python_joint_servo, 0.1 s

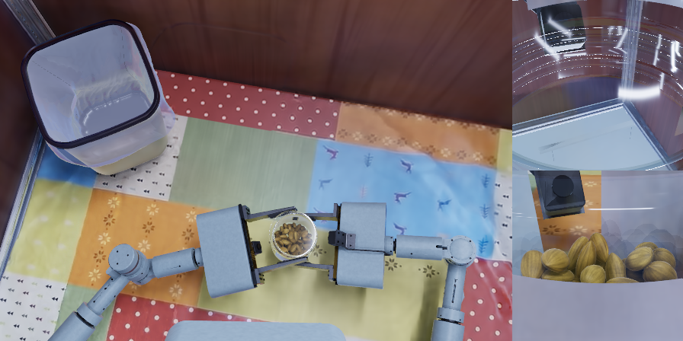R joints 140 -94 -77 -83 70 97 -90, 382 -68 126, 8 96 -25, 100 -8 -1, 84. L joints -124 -87 128 -97 -108 41 -76, 381 -68 183, 21 -95 22, 98 21 0, 85. Camera 202 -1 1206, 28 1 -96, 2 -100 0
right.servo_j([2.437, -1.637, -1.348, -1.452, 1.219, 1.700, -1.565])
right.gripper.move(0.084)
left.servo_j([-2.166, -1.523, 2.229, -1.691, -1.879, 0.724, -1.324])
left.gripper.move(0.085)

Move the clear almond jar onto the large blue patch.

right.servo_j([2.438, -1.641, -1.351, -1.452, 1.223, 1.699, -1.572])
right.gripper.move(0.078)
left.servo_j([-2.166, -1.527, 2.232, -1.685, -1.876, 0.721, -1.323])
left.gripper.move(0.081)
